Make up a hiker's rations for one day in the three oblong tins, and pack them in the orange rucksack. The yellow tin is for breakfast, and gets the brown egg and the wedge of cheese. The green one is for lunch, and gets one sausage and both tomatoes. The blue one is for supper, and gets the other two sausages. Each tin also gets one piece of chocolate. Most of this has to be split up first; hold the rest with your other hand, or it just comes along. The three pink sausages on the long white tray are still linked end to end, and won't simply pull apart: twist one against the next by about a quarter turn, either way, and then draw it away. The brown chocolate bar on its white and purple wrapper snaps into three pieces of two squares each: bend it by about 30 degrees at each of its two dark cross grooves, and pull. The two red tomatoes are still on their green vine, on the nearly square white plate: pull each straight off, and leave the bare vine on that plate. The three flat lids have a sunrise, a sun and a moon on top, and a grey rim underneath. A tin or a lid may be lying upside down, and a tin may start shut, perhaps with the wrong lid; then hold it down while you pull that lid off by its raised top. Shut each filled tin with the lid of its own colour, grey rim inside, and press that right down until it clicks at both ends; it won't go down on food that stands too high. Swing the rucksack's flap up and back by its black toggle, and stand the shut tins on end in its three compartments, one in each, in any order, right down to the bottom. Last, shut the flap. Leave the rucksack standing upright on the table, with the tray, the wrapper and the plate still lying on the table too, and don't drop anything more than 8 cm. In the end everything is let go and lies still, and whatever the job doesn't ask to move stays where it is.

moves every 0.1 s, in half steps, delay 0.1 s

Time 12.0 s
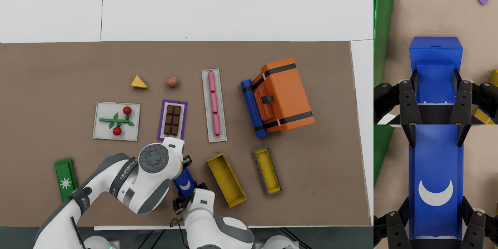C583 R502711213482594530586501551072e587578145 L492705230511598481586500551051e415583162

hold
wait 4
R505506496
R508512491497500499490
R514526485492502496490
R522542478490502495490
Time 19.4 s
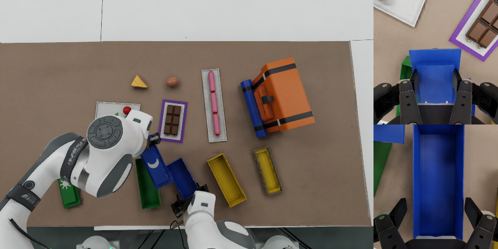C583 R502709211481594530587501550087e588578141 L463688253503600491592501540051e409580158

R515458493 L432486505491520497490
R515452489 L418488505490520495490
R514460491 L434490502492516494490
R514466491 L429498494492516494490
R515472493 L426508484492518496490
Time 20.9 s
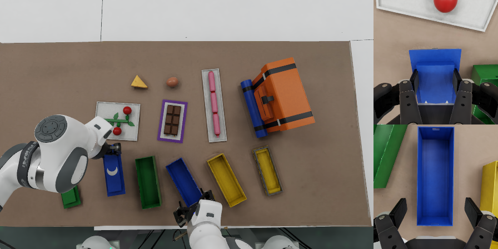C583 R505697208482594530586500551087e594578127 L427701245502598480599501514051e404579154

R496500499 L488536481499510496490
R496500499 L488536483499510496490
R496500501 L491532486499508496490
R496500501 L493530492499508496490
R496500501 L495528497499506496490
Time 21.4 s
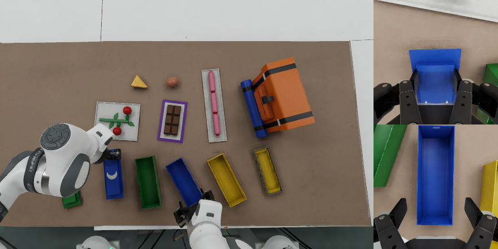C583 R505697208482594530586500551087e595578127 L425707241501598480599501510051e403579154

R496500501 L496526501497506497490
R496500501 L497526503497506497490
L498528507497506497490
L499530509497506497490
L499530509497506497490
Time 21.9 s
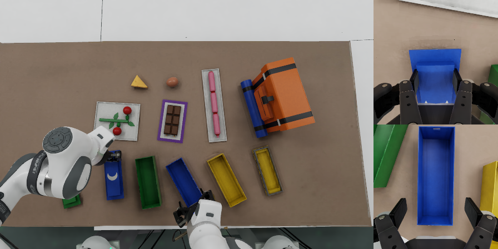C583 R505697208482594530586500551087e595578127 L424710239501598481599501510051e403579154

L499524509497506497490
L499520509497506497490
L499514509497506497490
L499512509497504497490
L499512509497504497490
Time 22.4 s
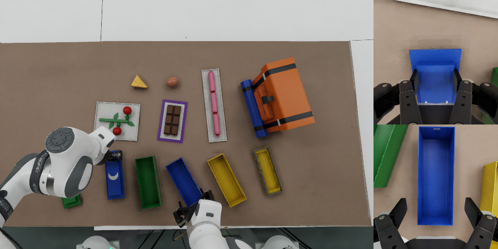C583 R505697208482594530586500551087e594578127 L425712239501598481600501510051e404579156

L499512509497504497490
L499510509
L499508509
L503502510
L504500507
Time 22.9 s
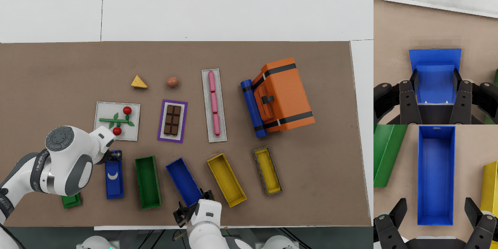C583 R505697208482594530586500551087e594578127 L424714240502598480600500508051e403580157

L505498503
L504498499
L503498497
L501498496
L501498496
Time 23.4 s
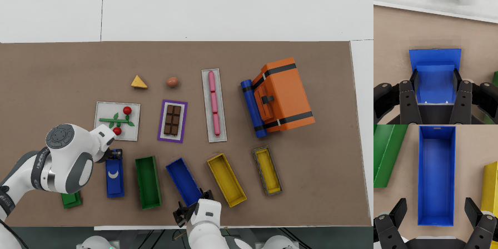C583 R504697208482594529586501551087e594578127 L424714241503598480600499508051e403580158

L499498496
L499498496
L499498498
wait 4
L500498500500500500516
L499498498500500500516
L499498498500500500516
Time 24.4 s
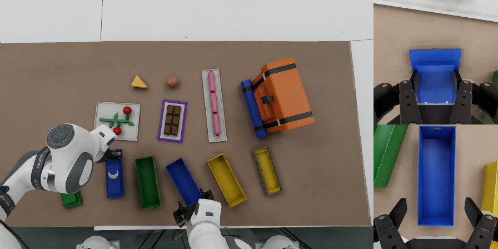C583 R504697208482594529586501551087e594578127 L424714241502598479600499508054e404580158

L499498498500500500509
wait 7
L498496501
L498494501
L499476504
L499458509
L509430522503502501500
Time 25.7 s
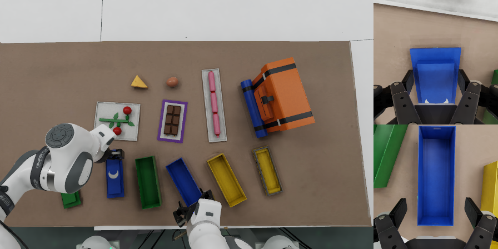C583 R505697208482594529586501551087e594578128 L424713241503598478600499508066e404580158

L519412532504504501500
L539416542506506500500
L553430548509506501500
L560448548507506502500
L571470551507506502500
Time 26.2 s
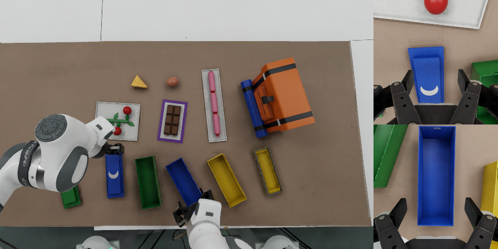C583 R505697208482594529586501551087e594578128 L429698247502598482600498505066e404579154

L578484555507506502500
L584498559505506503500
L565510551
L566518554503504503500
L567522558504504505500
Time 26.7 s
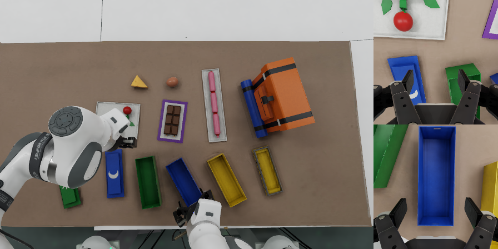C583 R504697208482594529586501551087e594578128 L443692254504599486600496500066e406580158

L576522566506504506500
L561522558507504508500
L564528561509504508500
L567532565509506508500
L575534570511506507500
